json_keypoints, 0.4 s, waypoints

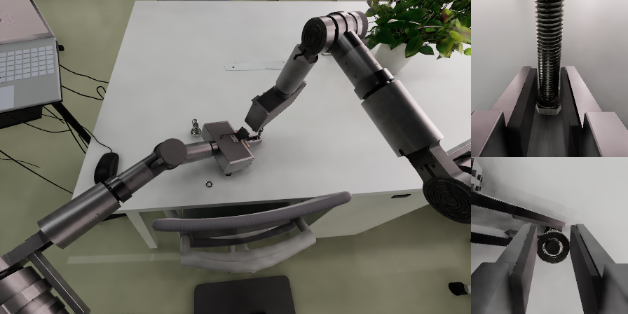R 606 -38 77, 17 16 -97, 65 -76 -1, 18. L 601 -33 18, 39 -85 -34, -91 -42 0, 11. Camera 207 97 560, 52 -9 -85, -10 -99 5
{"right": {"points": [585.0, -56.5, 193.3, 593.8, -23.3, 76.8, 618.2, -52.3, 76.5]}, "left": {"points": [553.7, 69.5, 59.2, 586.6, -39.6, 18.4, 615.1, -26.5, 18.4]}}

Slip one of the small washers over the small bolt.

{"right": {"points": [583.2, -57.9, 190.7, 593.6, -25.7, 74.3, 616.3, -52.2, 74.2]}, "left": {"points": [553.6, 69.4, 58.9, 590.4, -37.9, 18.2, 610.8, -28.6, 18.2]}}
